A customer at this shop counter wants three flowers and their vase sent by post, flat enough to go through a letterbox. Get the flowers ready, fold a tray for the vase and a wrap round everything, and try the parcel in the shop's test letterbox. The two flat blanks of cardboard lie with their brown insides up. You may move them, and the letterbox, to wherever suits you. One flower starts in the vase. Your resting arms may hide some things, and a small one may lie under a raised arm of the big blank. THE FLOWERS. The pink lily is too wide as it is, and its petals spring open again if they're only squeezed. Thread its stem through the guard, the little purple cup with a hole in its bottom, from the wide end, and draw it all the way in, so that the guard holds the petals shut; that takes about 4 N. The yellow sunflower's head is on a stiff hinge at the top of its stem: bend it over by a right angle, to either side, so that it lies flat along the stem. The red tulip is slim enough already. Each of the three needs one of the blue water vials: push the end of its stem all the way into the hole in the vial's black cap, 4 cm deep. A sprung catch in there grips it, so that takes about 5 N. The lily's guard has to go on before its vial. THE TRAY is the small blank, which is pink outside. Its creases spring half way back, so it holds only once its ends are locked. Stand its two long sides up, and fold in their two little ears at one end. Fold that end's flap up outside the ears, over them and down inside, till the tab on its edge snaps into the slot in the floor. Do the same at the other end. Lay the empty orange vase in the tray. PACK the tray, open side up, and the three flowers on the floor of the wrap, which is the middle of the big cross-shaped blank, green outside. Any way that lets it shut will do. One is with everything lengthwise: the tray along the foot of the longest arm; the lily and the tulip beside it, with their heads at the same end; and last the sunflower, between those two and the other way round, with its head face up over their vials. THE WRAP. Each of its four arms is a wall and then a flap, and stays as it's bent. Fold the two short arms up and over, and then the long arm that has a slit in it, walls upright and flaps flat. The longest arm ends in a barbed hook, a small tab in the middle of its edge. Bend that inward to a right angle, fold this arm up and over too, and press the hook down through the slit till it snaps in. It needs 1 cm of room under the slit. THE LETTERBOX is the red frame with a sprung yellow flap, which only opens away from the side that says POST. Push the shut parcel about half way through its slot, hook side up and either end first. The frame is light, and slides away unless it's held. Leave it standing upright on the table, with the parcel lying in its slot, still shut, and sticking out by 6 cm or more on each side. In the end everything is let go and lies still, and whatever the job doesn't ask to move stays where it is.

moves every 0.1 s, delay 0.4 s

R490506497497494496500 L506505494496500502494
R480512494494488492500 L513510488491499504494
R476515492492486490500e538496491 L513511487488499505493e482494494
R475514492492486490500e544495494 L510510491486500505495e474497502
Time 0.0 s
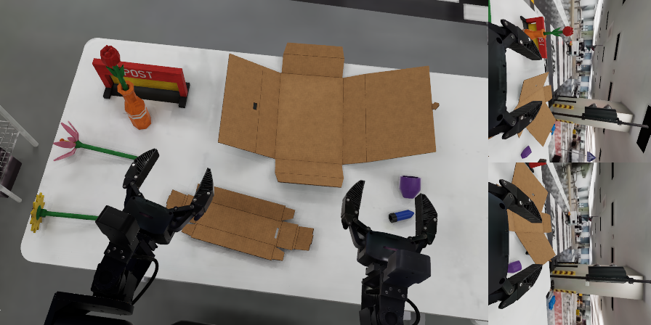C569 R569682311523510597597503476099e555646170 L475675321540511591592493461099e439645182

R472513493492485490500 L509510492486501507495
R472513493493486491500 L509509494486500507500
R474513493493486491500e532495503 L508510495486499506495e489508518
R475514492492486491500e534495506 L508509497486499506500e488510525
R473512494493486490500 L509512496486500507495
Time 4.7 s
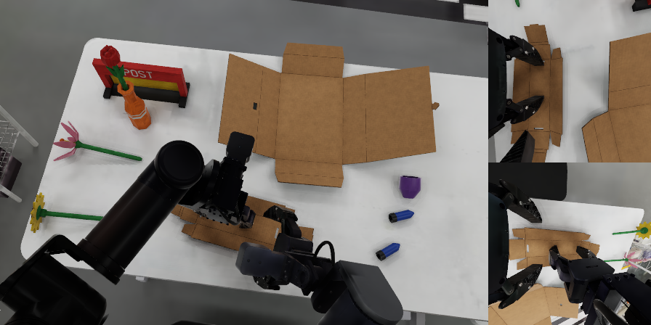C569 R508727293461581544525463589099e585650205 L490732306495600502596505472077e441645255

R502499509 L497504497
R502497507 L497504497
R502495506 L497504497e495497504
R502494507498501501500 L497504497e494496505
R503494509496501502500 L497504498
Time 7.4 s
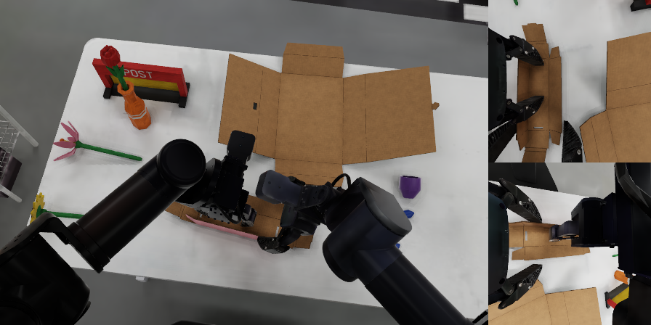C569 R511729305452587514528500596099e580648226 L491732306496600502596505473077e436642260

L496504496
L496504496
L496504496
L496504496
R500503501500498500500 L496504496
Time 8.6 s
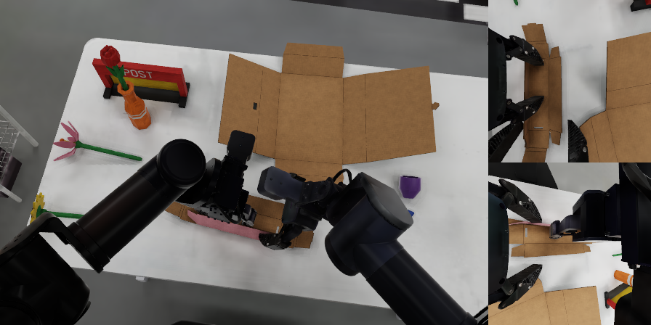C569 R512730307451586511526502596099e580647229 L491732306496600502596505473077e436642260

R496500489494499502500e504496506 L496504496
R497501490496499501500 L496504496
R497501491497499501500 L496504496
R496501490497499501500 L496504496
R496500490 L496504496
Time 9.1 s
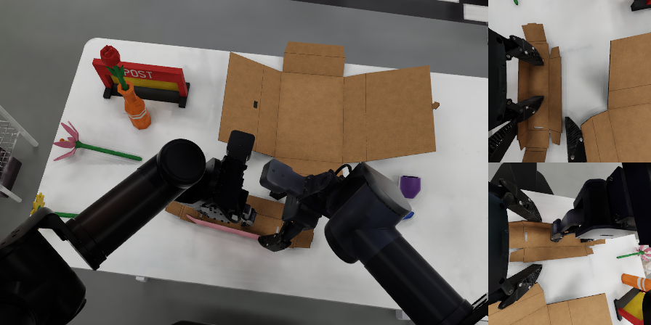C569 R511732304448586501526515595099e579646233 L491732306496600502596504473077e435641261

R496499491500499500500 L496504496
R496499490503499499500 L496504496
R496500488505499498500 L496504496
R495501486506499498500 L496504496e497497503
R494501485506499498500e510502484 L496504496e497497504
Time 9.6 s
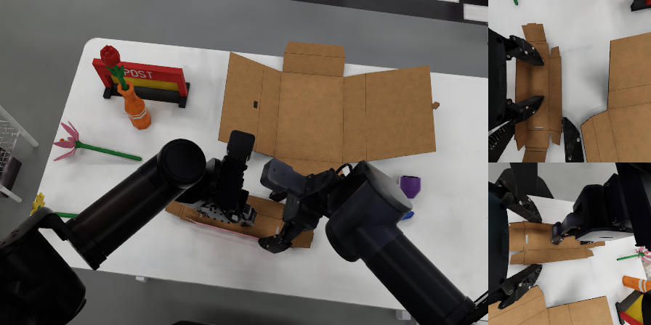C569 R511731303448585499526517595099e579646233 L491732306496600502596504473077e435641261

R497500488506499499485e511500488 L496504496
R500498491505499499485 L496504496
R501503491501499499479 L496504496
R499507489498499500484 L496504496
R497508488497499501485 L496489496
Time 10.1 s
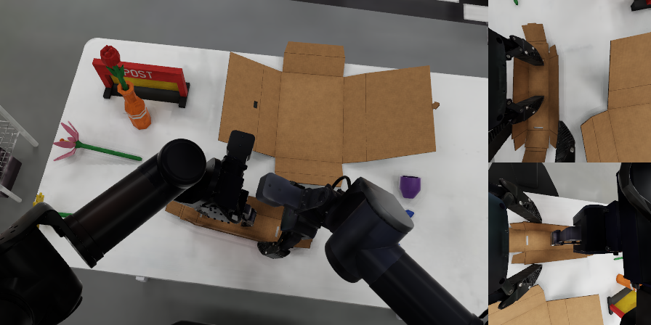C569 R511729302451587511527503596099e583647227 L491732306496600502596504473077e434640262

R497508487497499501489 L496474496499501501500
R498507488497499500491 L501468500
R499505490498499500490 L499480503500509498500
R500504491498499500492 L495492502501517497500
R500502493499499500489 L491497504501519498500e488485515
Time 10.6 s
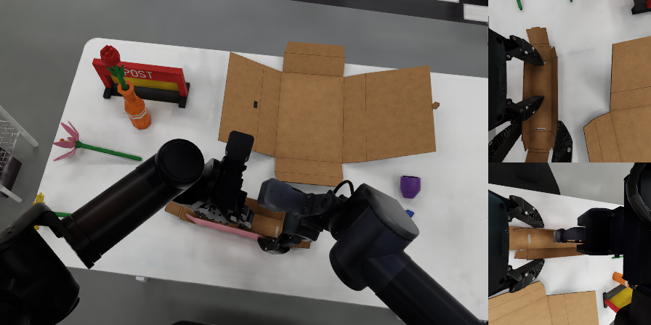C569 R512728302452586515527498596078e585647225 L489729305494600501596506473077e433640262

R500500496499500500491 L492498503501519498500e490484515
R499500497499500500494 L491498504501519498500
R499501498 L492498502501519498500
R499501498 L492498503501519498500
R499501498 L494497502501519498500e489479515
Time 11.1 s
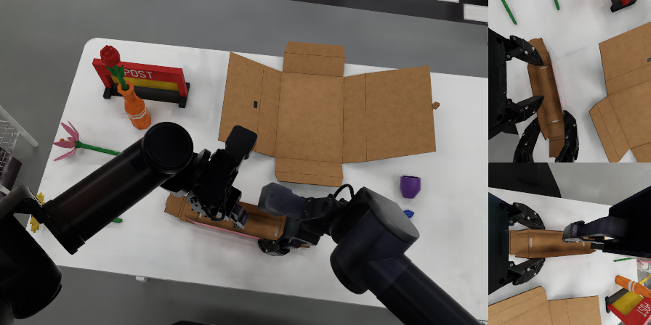C569 R512729300452587514526499597066e586647225 L487722306499600502587502452077e428635266

R499501498 L493497503501519498500e487476516
L491498504501520498500
L491498502501520498500
L492498501501520498500
L493498501501520498500
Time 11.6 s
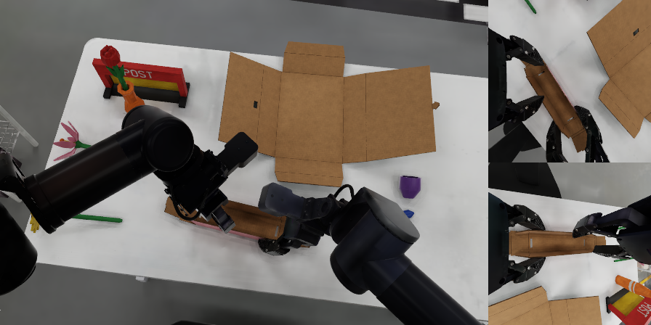C569 R512729300452587513526500596063e586647225 L483722307505600503566499425077e423627272

L492499501501520499500
L491499500501519499500
L491499500500519498500
L491500500500519498500
L490500500501519498500
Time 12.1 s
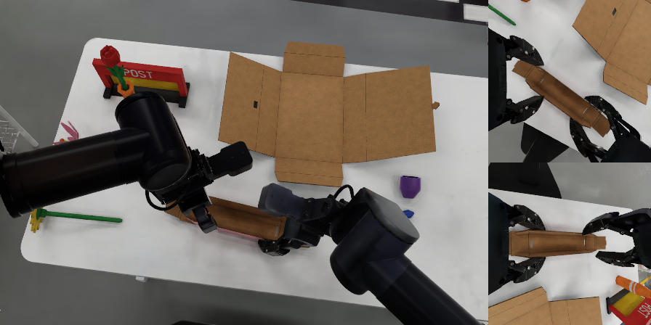C569 R512730299452587513526500597063e586647224 L479721309511599502532498405077e415616277

L494500499500511499500
L494500499500510500500
L496499501500515498500
L494500500500511499500
L492500501500511499500
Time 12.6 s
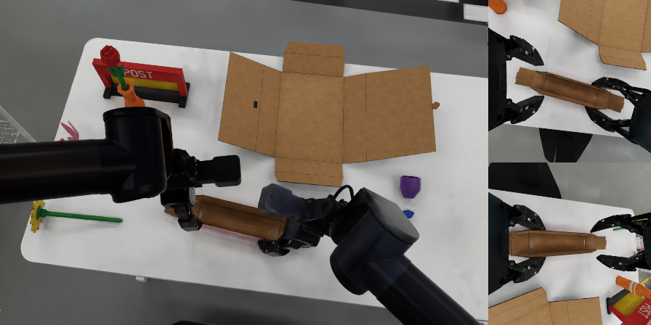C569 R512730299452587513526500597063e586647224 L475721309514599499503498400077e410608279

L494500501500515498500
L492500502501511499500
L495501500500504500500
hold
hold
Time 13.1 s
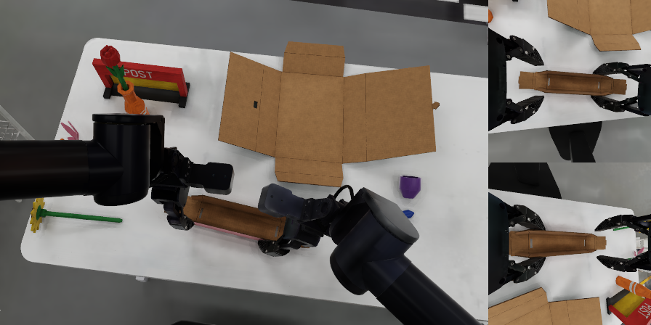C569 R512730299452587513526500597063e586647224 L474721310517598496480499402077e408604279

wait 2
L501514498
L501529496500499500500
L498528494
L497512495499499501480
L499499500500499500480
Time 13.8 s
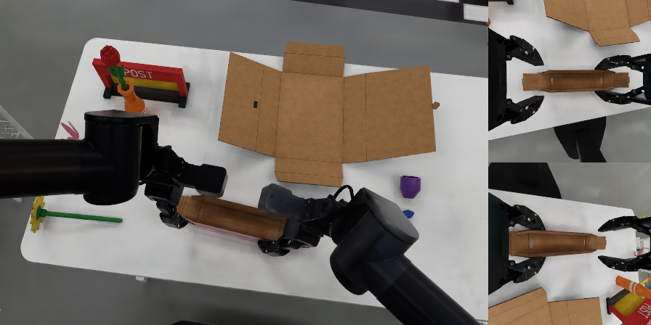C569 R512730299452587513526500597063e586647224 L472721311517598495474500403077e407603279

L500496501501500500466
L500495501501500500476
L500495500500500500466
L499496500500500500476
L494483501498498499484
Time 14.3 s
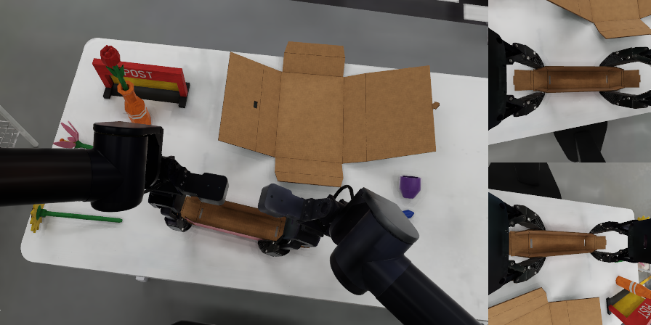C569 R512730299452587513526500597063e586647224 L472728309517598495475499403058e410607278

L489471502496495498493
L490478506495490496495
L494491505492487494500
L493499502490485493495
L492500503491484494500e491509490
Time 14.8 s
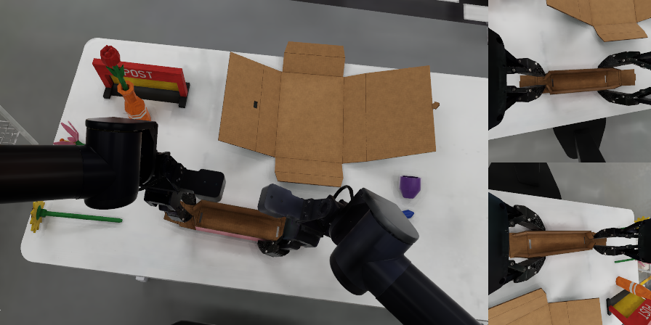C569 R512730299452587513526500597062e586647224 L470723309518598493477497403021e407605278

L492499503491485494495
L494499502490485493500
L492499504490485494495
L492499503490485494500
L493499503491485494500
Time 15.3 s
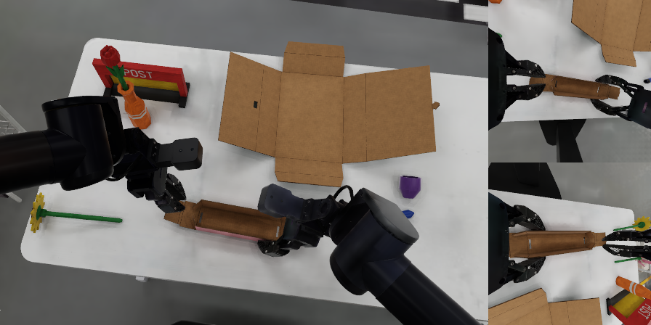C569 R512730299452587513526500597062e586647224 L467719310531594484500483401015e401604274

L492500503491485494500
L492500503490485494500
L491500503490484494500
L491500503490485494500
L491500502490485494500
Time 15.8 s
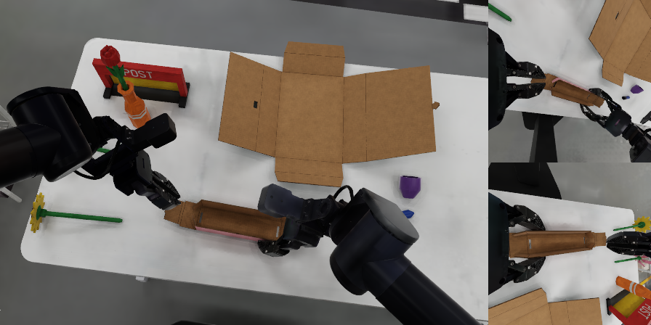C569 R512730299452587513526500597062e586647224 L464717311547585478522464409010e399607271

L492501503490485494495
L492502502490485494495
L490504502490485498492
L490505501489486502500
L492505502489486505500
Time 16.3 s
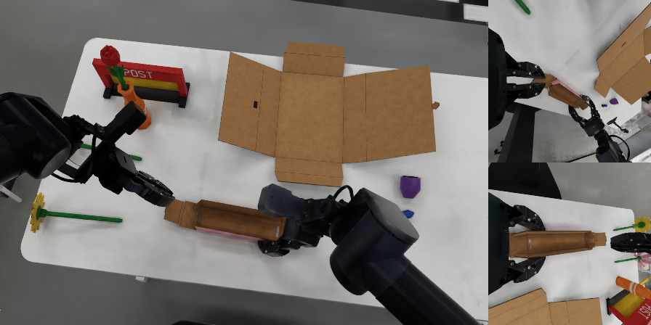C569 R512730299452587513526500597062e586647224 L461716312564574478539445427008e399610269

L492506503489486506500
L491507503488487506500
L491508504488486506500
L495519504489486506500e520517505
L498531501489487506500e532525506
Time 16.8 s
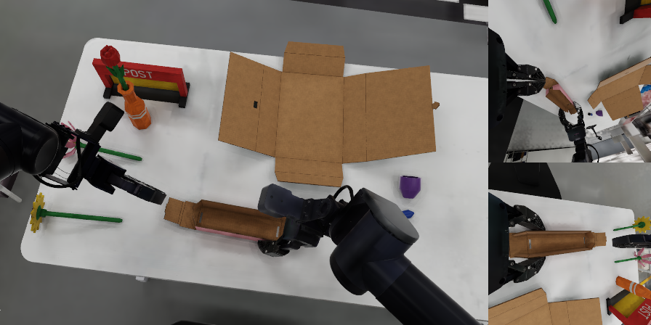C569 R512730299452587513526500597062e586647224 L457718313568571482557433452000e401613269

L502524497493491503500
L504509497498497501500
L507501498
L511495497
L509490496
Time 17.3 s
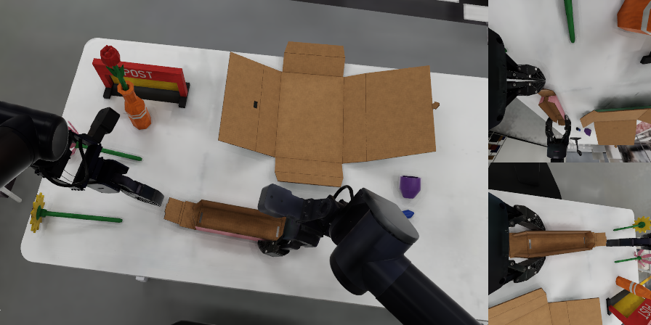C569 R512730299452587513526500597062e586647224 L455727314565574483571433480000e410618272

L509488497
L511488497
L515496496
L517504495
L517508493
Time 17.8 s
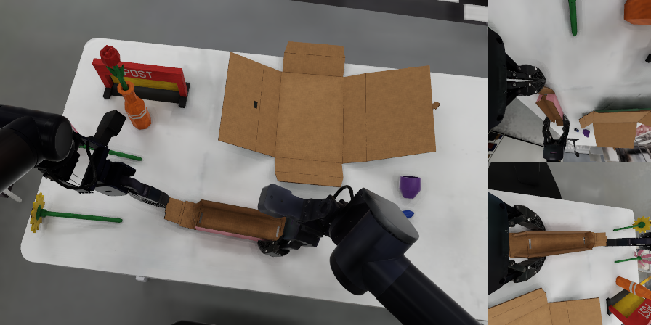C569 R512730299452587513526500597062e586647224 L458726313565575483572433481000e409619271

L515507494
L513502496
L513498496
L516498495
L518499493
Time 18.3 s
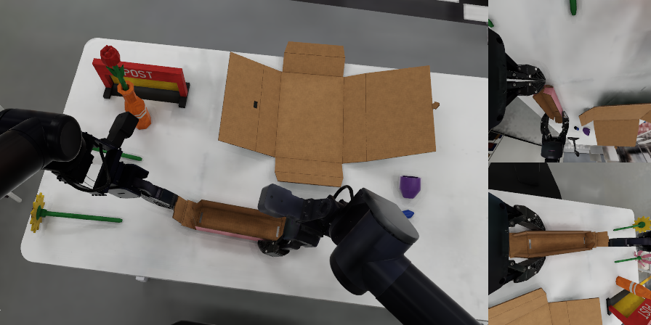C569 R512730299452587513526500597062e586647224 L465726311565574483572433481000e409619270

L513494494499500500514
L506488497500500501508
L500485499501500502508
L500484500501500502500
L506490499502500507517
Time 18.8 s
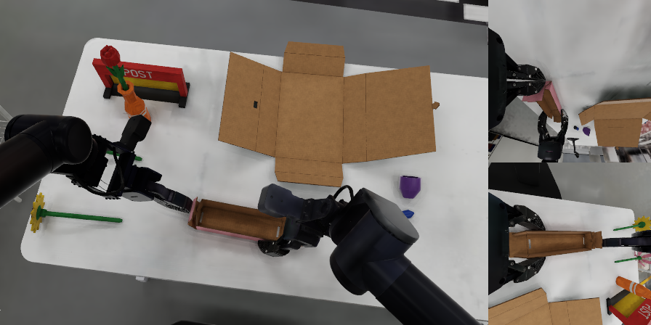C569 R512730299452587513526500597062e586647224 L473725309564575483572434482001e408620270

L509496498503500513516
L514498495504501515515
L515501494505501517508
L513504495505501517500e509512498
L510506495504501517500e513514499
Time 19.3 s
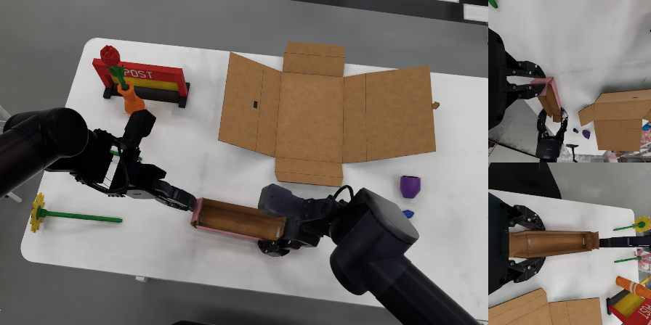C569 R512730299452587513526500597062e586647224 L473721309554583487581445481020e405619268

L507507496504500517500
L506508497504501517500
L504510496503501514500
L503510496503500511500
L500509498502500509500
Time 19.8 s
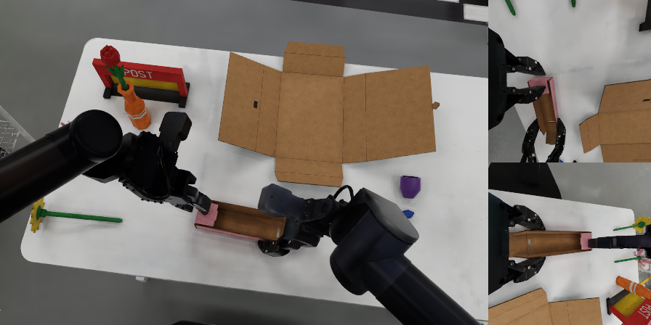C569 R512730299452587513526500597062e586647224 L477723309526596494594474477027e409622268

L500509497501501507500
L499507498501500505500
L498503500501500503494
L497502500500500501494
L496502500500500500488
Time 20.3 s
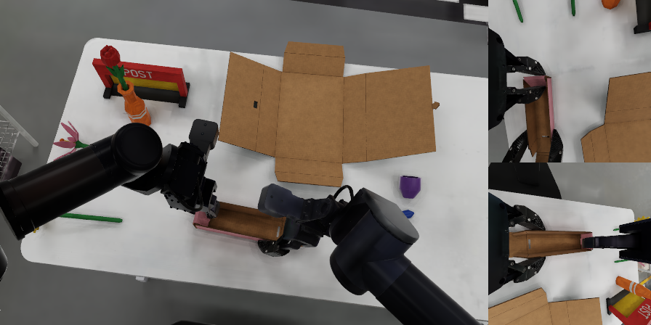C569 R512730299452587513526500597062e586647224 L478727308504600499597496475027e416626270

L495502500500500500491
L495501500500500501488
L495501500500500501491
L496501499500500501485
L497501499500500500488
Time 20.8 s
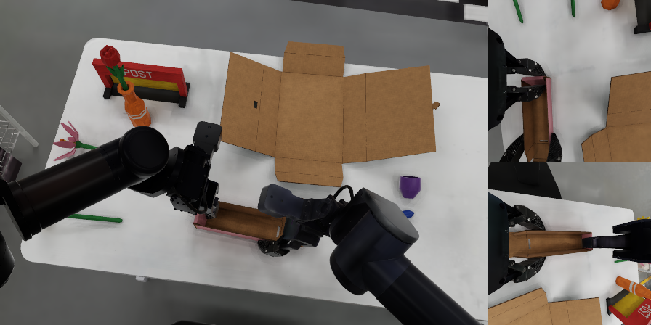C569 R512730299452587513526500597062e586647224 L478728308501600500597499475019e418627270

L498501498499500500492
L498501498499500500492
L498501498500501501492
L499501498
L499501498
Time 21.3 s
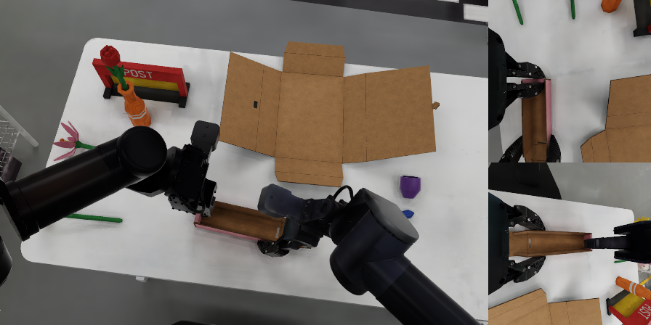C569 R512730299452587512526501597062e586647224 L477728309501600500597499476008e417627270

L499501498
L499501498
L499501498
L499501498
L499501498
L499501498
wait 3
R501497501500500500517
R501495501500500500517 L499500499
R509497499499500494513
R515500495497499487505 L500499502
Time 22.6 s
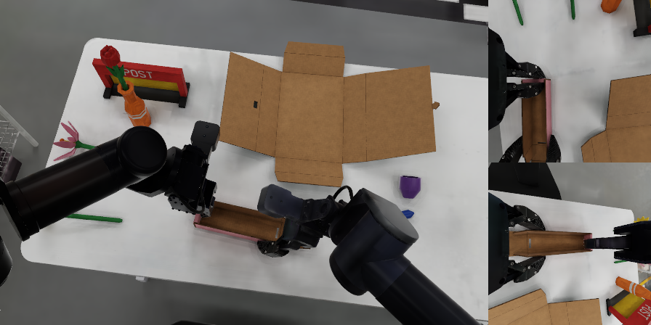C569 R512730299452587512526501597062e586647225 L477728309500600501597500476008e417627270

R514500493496499486500 L501499502
R509499494497499489500 L501499502
R507499494497498492500 L500499502
R502500495498498496500 L501499502
R501500496498499497500 L501499502
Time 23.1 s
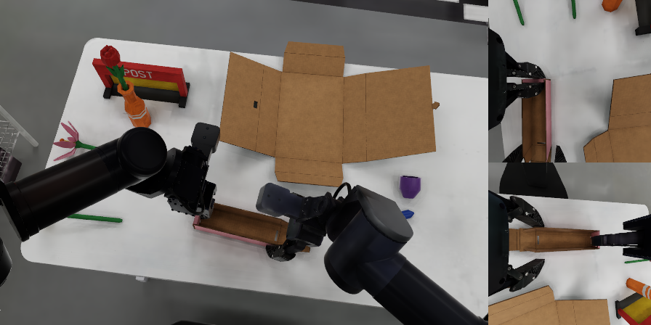C569 R517730298463592510527500596079e586646227 L477728308500600500597500475008e417627270

R503501494498499495500 L501499502
R503501494498499495500
R503501494497499495500
R503501493497499495500
R501501494498499497500
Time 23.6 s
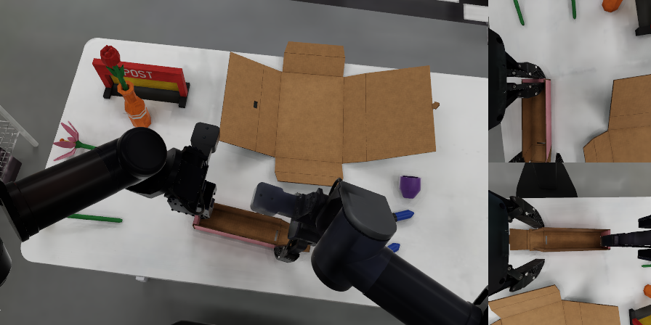C569 R522729297475597508526499597079e585644232 L476728308500600500597500475008e417627270

R497502494
R496501495
R496501495
R497501495
R497501495
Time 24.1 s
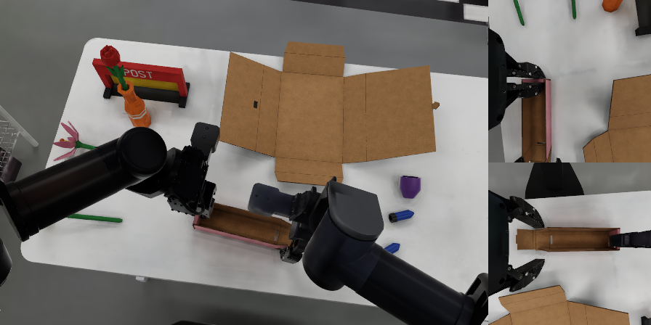C569 R525729296483598506526499597079e584643235 L476728308500600500597500475008e417627270

R497501496
R498501498
R498500498
R499500499
hold
hold
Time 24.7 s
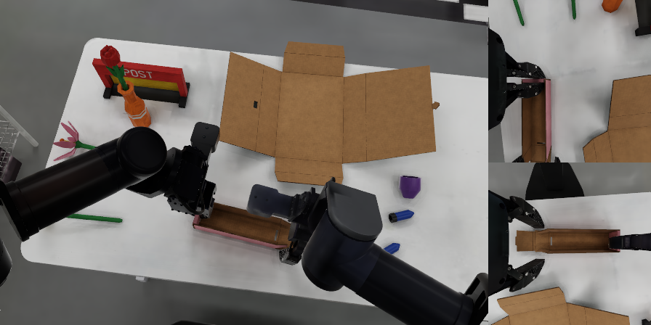C569 R524730295483598505525500597079e584643235 L476728308500600500597500475008e417627270

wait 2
R500499499500500500480
R500497498500500500480
R500495498500500500465
R501495499500500499475
R501495500500500499465
R499496498500499500474
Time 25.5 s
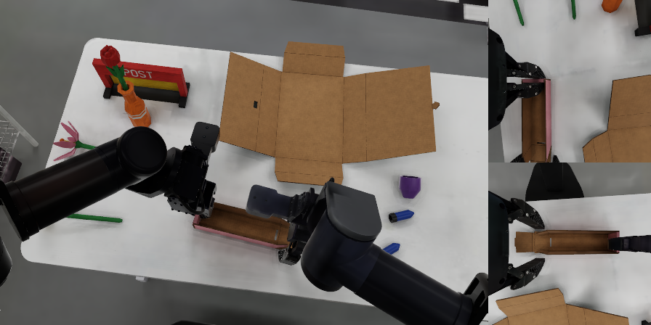C569 R524729295483598504525500597065e584643235 L476728308500600500597500475008e417627270

R504483497500501502482
R511470497500504504493
R511478500500509509495
R507492500499512512500
R508500497498514513500
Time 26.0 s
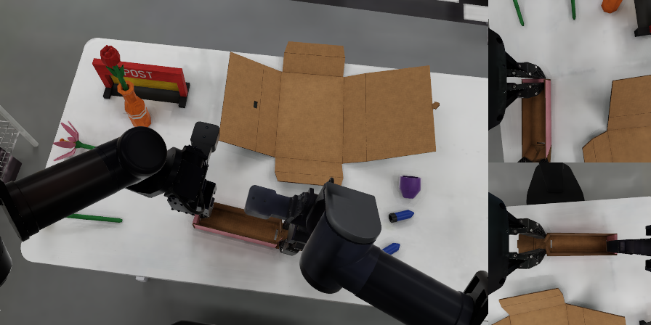C569 R524726293483598504525501597025e585643234 L476728308500600500597500475008e417627270

R508499498498514514500
R509500498498514514495
R510500499498514513495
R509499498498514513494
R508499499498514513500
